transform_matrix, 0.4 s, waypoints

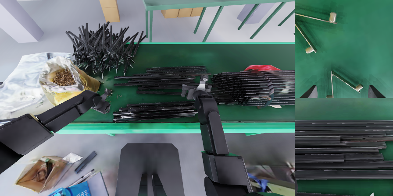R 560 -237 145, 92 -1 -38, 0 -100 3, 99. L 458 304 17, 1 -1 -100, -39 -92 0, 50. Base. Camera 220 25 586, 50 0 -87, 0 -100 0
right matrix: 0.382 -0.001 0.924 0.560 0.032 -0.999 -0.014 -0.237 0.924 0.035 -0.382 0.145; gripper: 0.099
left matrix: 0.921 -0.389 0.015 0.458 -0.389 -0.921 -0.007 0.304 0.016 0.000 -1.000 0.017; gripper: 0.050
base: 0.000 0.000 0.000

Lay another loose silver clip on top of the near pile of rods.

right matrix: 0.382 -0.002 0.924 0.560 0.031 -0.999 -0.015 -0.237 0.924 0.034 -0.382 0.145
left matrix: 0.916 -0.401 0.004 0.456 -0.401 -0.916 -0.007 0.301 0.007 0.005 -1.000 0.009; gripper: 0.052
